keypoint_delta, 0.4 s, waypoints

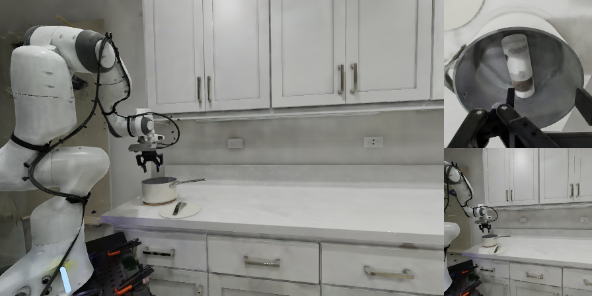R -400 161 999, 1 97 22, -100 1 -1, 66. Camera 342, 0 4 100, 100 2 0

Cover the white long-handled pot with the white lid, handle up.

R578473515495506441507505471
